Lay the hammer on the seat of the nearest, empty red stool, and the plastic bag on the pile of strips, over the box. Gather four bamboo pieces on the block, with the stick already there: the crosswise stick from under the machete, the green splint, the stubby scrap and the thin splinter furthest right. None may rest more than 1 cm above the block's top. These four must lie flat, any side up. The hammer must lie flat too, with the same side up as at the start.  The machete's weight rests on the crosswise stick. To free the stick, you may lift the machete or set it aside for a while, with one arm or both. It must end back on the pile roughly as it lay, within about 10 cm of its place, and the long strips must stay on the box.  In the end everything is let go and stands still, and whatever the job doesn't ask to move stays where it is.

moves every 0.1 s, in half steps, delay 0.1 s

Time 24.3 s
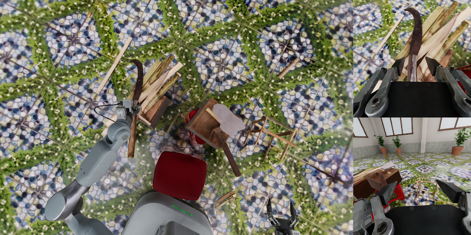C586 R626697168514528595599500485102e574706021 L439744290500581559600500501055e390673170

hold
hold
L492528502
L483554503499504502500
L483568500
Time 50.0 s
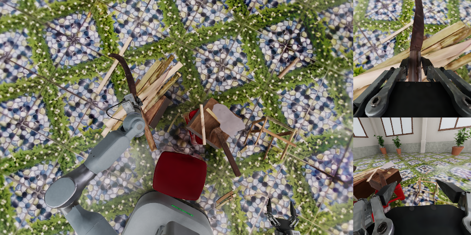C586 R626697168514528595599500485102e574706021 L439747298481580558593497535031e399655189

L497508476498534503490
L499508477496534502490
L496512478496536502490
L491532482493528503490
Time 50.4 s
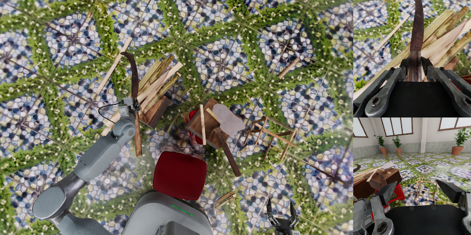C586 R626697168514528595599500485102e574706021 L438748294495580560600499509031e393653182

L487550484489518502490
L488552489492508502490
L492540497
L498524499498500499520
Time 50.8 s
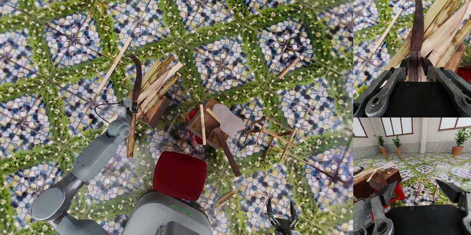C586 R626697168514528595599500485102e574706021 L436755292501582557600501498031e391652181

L502512497498500499520
L502510494497500501517
L504512491497500501505
L502512489
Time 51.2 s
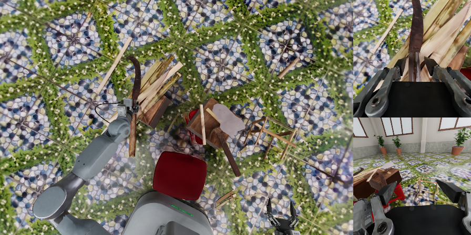C586 R626697168514528595599500485102e574706021 L436756293501582557600500498049e392653181

L502512489
L501512491
L501490488
L499466484
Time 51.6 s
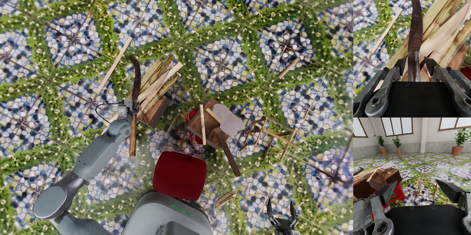C586 R626697168514528595599500485102e574706021 L437756292501583556600501498049e392653181

L499446487
L505440489
L506464495
L504486501
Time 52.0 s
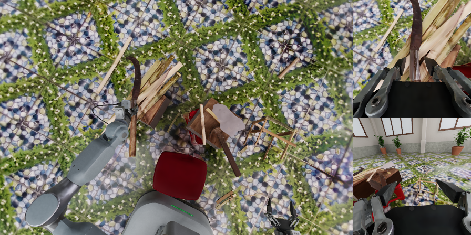C586 R626697168514528595599500485102e574706021 L436748289500583556600501498049e389651177

hold
hold
L527490492503508502500
L555482484509516504500
L574478481513522506500
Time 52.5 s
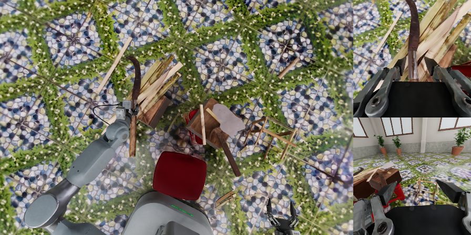C586 R626697168514528595599500485102e574706021 L440746288502582558600502494049e389650177

L572480480513522506500
L571482478511522505500
L547488484507514505500
L547488484507514505500
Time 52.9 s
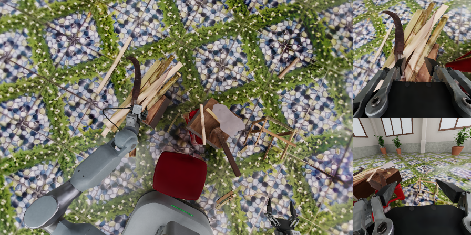C586 R626697168514528595599500485102e574706021 L453741285507577564598507480049e388650176

L561484486511520505500
L576482482511524505500
L549490485508514503500
L551488486508514503500
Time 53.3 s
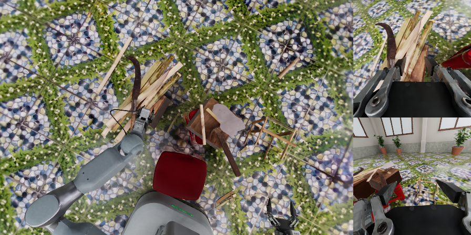C586 R626697168514528595599500485102e574706021 L464738282513572568594512469049e389651178

L559484485510520507500
L576484482512524508500
L547490489508514503500
L545490487508514503500e504514505
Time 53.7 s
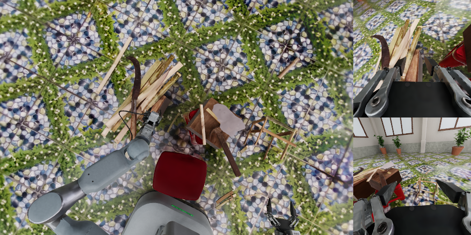C586 R626697168514528595599500485102e574706021 L476735280519568571589519459049e391651179

L557486488511520505500
L575484483509524504500
L573482485511524505500
L572480487513524506500
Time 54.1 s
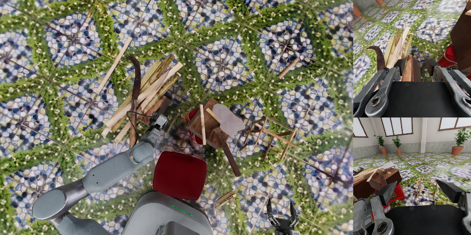C586 R626697168514528595599500485102e574706021 L487732278526563573582526448049e392654181

L569484484511522505500
L570486487511524505500
L571484488512526508500
L563486490510522507500
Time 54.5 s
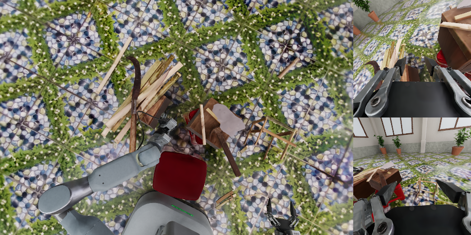C586 R626697168514528595599500485102e574706021 L501728275536558573570534438049e395655185

L563486493511522505500
L571486493513526506500
L559488495511522505500
L558488497511524505500
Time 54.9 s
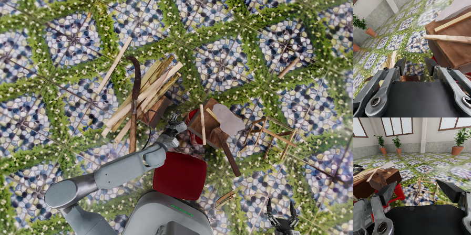C586 R626697168514528595599500485102e574706021 L515725273546554571557543430049e399656189

L566488497514528507500
L547490499511520505500e515512513
L546492497511522505500e514510512
L556490497514530507500
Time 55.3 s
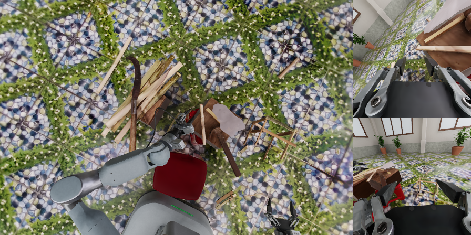C586 R626697168514528595599500485102e574706021 L526722272556550566542552425049e403657193

L559488495516534509500
L552490499516532509500
L544494499516532509500
L543494498517534507500
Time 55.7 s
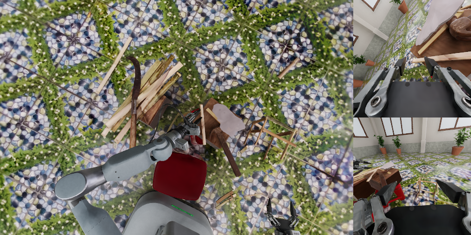C586 R626697168514528595599500485102e574706021 L538720271568547556520562424049e406657196

L536498501517534507500
L530500502516532509500
L514500505510518507500e508508506
L512498504509518504500e507510505
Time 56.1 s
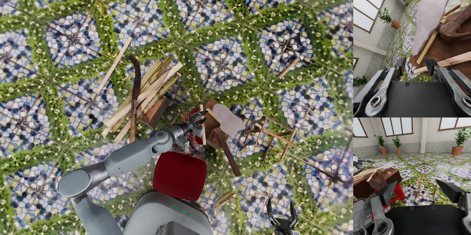C586 R626697168514528595599500485102e574706021 L546719269578545544499571430049e410656198

L518500498511524505500
L515502503511518505500
L512500504509518504500
L511502498511524505500
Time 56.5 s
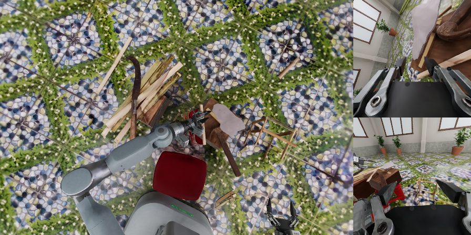C586 R626697168514528595599500485102e574706021 L549719269582544536487576436049e412657200

L509500504511522505500
L511504502513524506500
L513504499517532507500
L504504505509518504500
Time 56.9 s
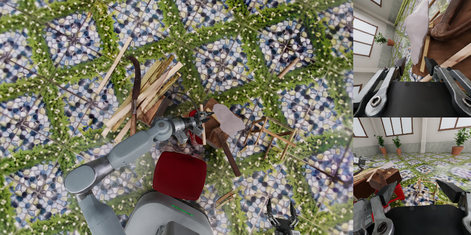C586 R626697168514528595599500485102e574706021 L552719267587544523473580447049e415657202

L496502512
L499504502
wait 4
L522514503
L543526508
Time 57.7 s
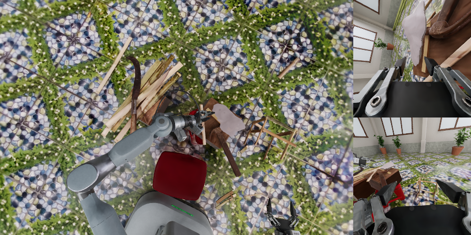C586 R626697168514528595599500485102e574706021 L553720268587545520470581451049e417657203

L549530507
L541528511
L531522512
L523518509
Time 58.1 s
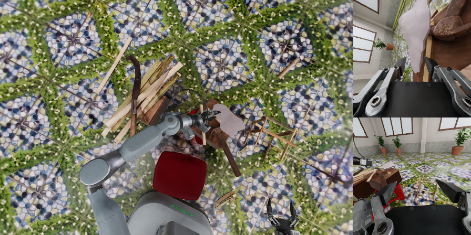C586 R626697168514528595599500485102e574706021 L562725269587545520469581450049e425660207

L510510507502500501494
L502506504502502501494
L499502502500500500488
L499500502500500500488
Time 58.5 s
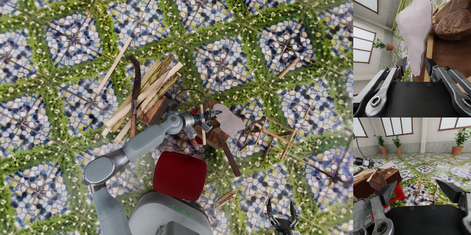C586 R626697168514528595599500485102e574706021 L565726270587545520469581451043e428661208

L501500498500500500488
L500500500500500500488
L500500500500500500488
L500500500500500500488
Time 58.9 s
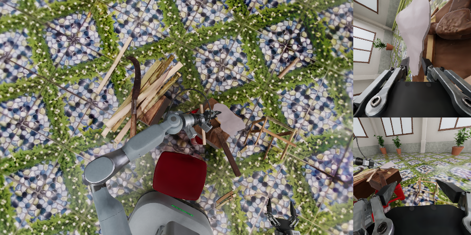C586 R626697168514528595599500485102e574706021 L565726271587545520469581451031e428661208

L500500500500500500494
L500500500500500500494
L500482500500500500494
L500466500500500500504
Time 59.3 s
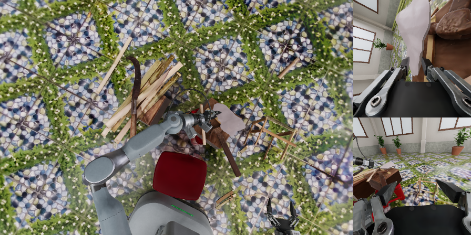C586 R626697168514528595599500485102e574706021 L564726270587546520469581451031e428660208

L501446503
L502438501e485492494
L502458501e491500496
L502482501
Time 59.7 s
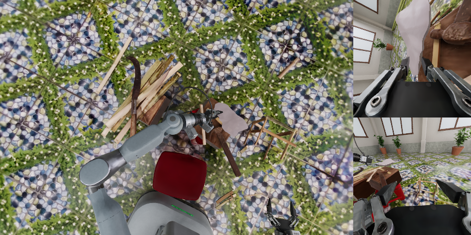C586 R626697168514528595599500485102e574706021 L564717270587545520469581451031e426658208

hold
hold
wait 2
L494496505502490501500
L487492508504480501500
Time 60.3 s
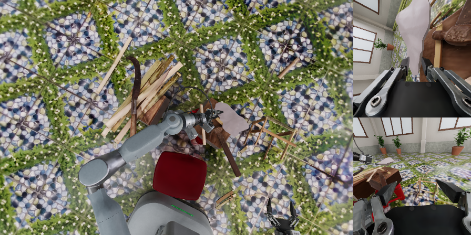C586 R626697168514528595599500485102e574705021 L564717271586546521469581450031e425658207

Re520470478 L482488505506472499500
Re527458472 L475490505506468499500
R498506499 L469494503504466498500
L464496507502464497500
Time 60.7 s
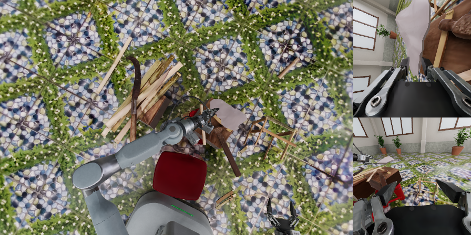C586 R626697169514528595599500485102e577701018 L558715275579545543481583448031e420658205

Re523462477 L458502508501464498500
Re531452473 L452504510501464498500
L445510513499466497500e483528483
L439516514497466498500e484530484
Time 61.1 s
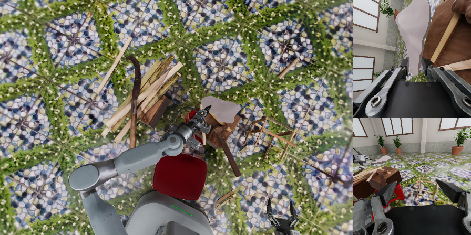C586 R626697169514528595599500485102e580697016 L547716279564543563496584446030e416661202

Re522464482 L460512509497478498500
R497492515497494498460e557452488 L463510508497482498500
R493490527491488496460 L443516519495476497500
R498484530492490497464 L441520518497476498500
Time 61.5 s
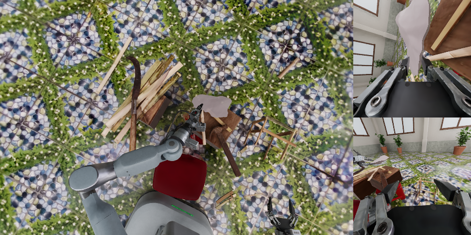C586 R625697170511530595599499488083e587692015 L537718282552544573508583445030e414665200

R491484545493488495483e597446521 L443520516497478498500
R479486558490484493494e618426530 L441522515495478497500
R470494564488480492500 L432524521495476497500
R482496544493488495500 L458518512497484498500
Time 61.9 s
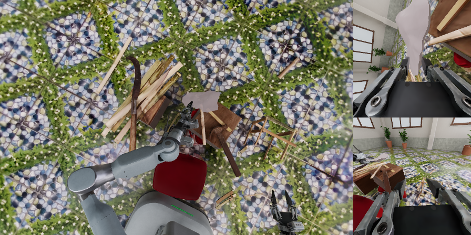C586 R622694180503536593600494499057e605682021 L524723286540545580519581444030e411667197

R479502541493490495500e572432533 L457518514497484498500
R466506552493488495500e587408546 L443522516496480499500
R459510559492486494500 L430526520494478501500
R474510541494492498500 L454514514497486501500
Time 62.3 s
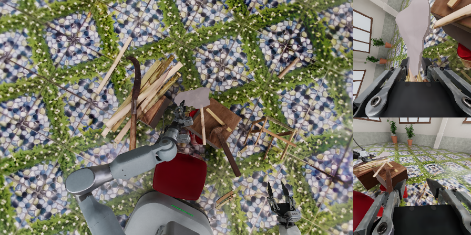C586 R617693190496540591599490508057e621669030 L513727288529548583528579445030e410665197

R473510540495494497500 L453516511498484503500
R463516550496492495500 L439524511497478505500
R456518557495490494500 L432524514497478508500
R476520535493496495500 L458516512499486504500
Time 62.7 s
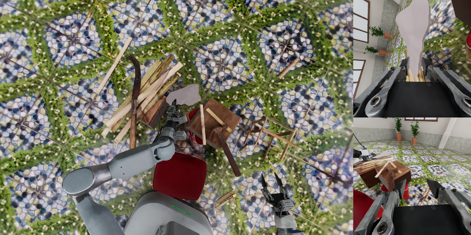C586 R610694200492542590598487515057e633649043 L502732291517551585534578447030e410659198

R476524532493496495500 L460512509500486507500
R463528543495496497500e517412606 L448520505498480511500e526462523
R455526554495492494500e512426620 L441520508499478512500
R469522534 L463510508500488507500
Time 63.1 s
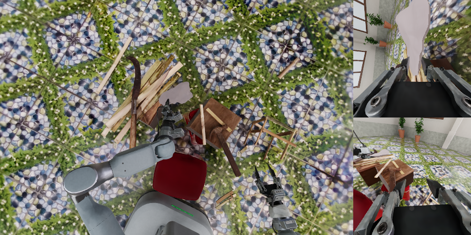C586 R603697208489545588597484520057e638625063 L491736292503553585536579450030e414654202

R472520534497498498500 L463514504499488509500e523476516
R462524544495496497500 L452518503498482513500e536468522
R448526554495494497500 L446516504499480516500
R471518536 L465508505500488510500
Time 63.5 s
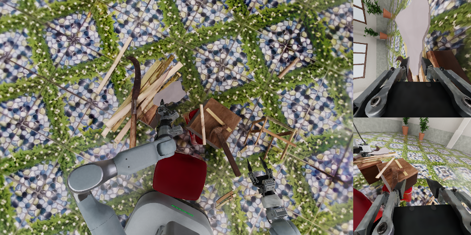C586 R596700216487548587595481525057e638617079 L482740292489554584536581453030e419649205

R466522532493496500500 L469508503500488510500
R458526544488496499500 L457514499500484514500e543480522
R446526553487494498500 L453514501499482519500e552478524
R467520533493496500500 L468506504501488513500
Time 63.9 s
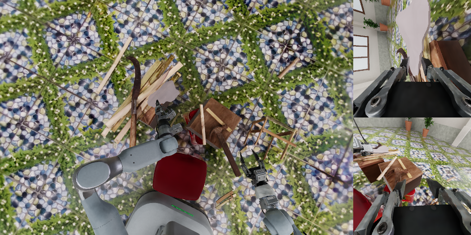C586 R588704224484554583594481530057e636613094 L474743291475553581534583456030e425647208

R464524531487496501500 L469506503501488513500
R452534535480496501500 L456514497499484516500e545492516
R440526544480492501500e472494583 L457518495499484519500e555490519
R445532537473494503500e467496579 L455524498500484522500
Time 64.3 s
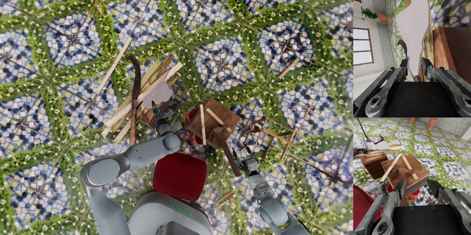C586 R579708230481563575592484537057e631610108 L467746290461551577530586458030e433646211

R443534533467496506500 L455540498500482522500
R447530524465496505500 L470546498500488514500
R456528518467498506500 L487540501501496506500e549506510
R475518515482500505500 L494520501502500501534e534490507
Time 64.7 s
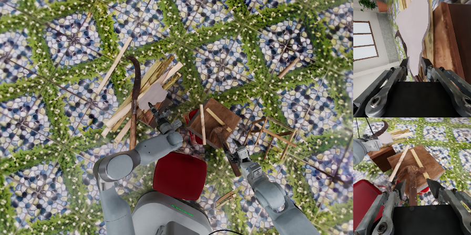C586 R569714234476579557590497543057e624607121 L460753289449546573524589460030e442650214

R489510512 L496506502499500502535
R493510503 L494500501500500500525
R490512500 L501496503500500500507
R490512500
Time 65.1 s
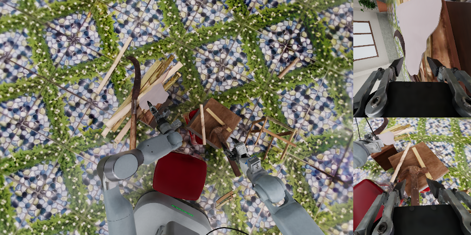C586 R568714235475581553590500543057e622607125 L460755289449546573523589460063e446649215

R494506501
R497504501
hold
hold
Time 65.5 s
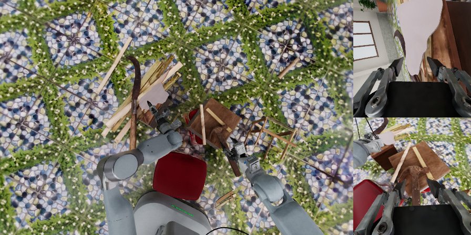C586 R567715236474581553590500543057e622608126 L460755290449546573523589460063e446649215

L511500484
L523498467
L534492458
Re489488505 L533486459e538468504
Re487484505 L529484469e547460506
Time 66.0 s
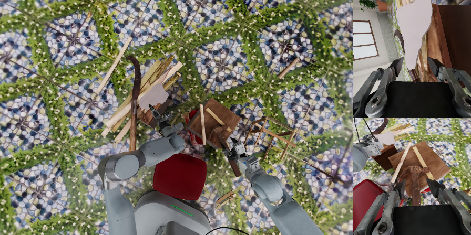C586 R567716235474581553590501543057e622607126 L463754283448546572524589460063e448648215

R502496501 L517474485
L505476489
L504478491e526464501
L503482492e537458499
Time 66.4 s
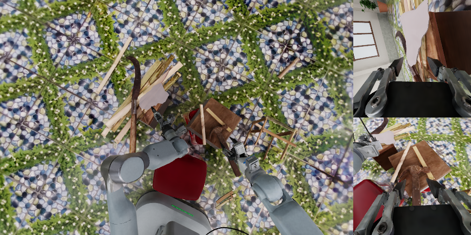C586 R567716235475581553590500543057e620606127 L467750279449546572524589460063e453642216

L507480497
L503486495
Re489488505 L505488493e531470497
Re489488505 L505486493e544462496
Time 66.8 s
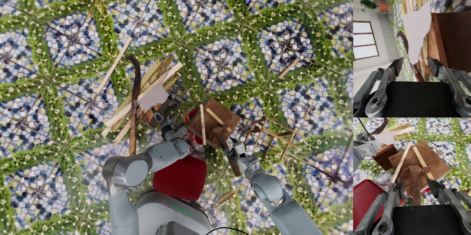C586 R567715236474581553590500543057e620605127 L467747278449546572524588460063e458636215

L503484499
L498494499
Le513494499
Le513494499
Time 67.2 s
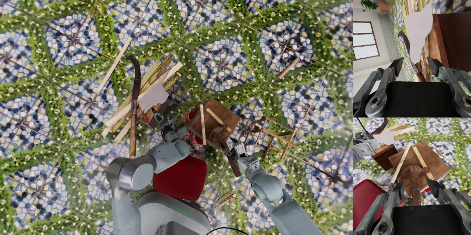C586 R567715236475581553590500543057e619604127 L468745278449546573523589460063e463631215

hold
hold
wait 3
R498520503
R496540509500502500500
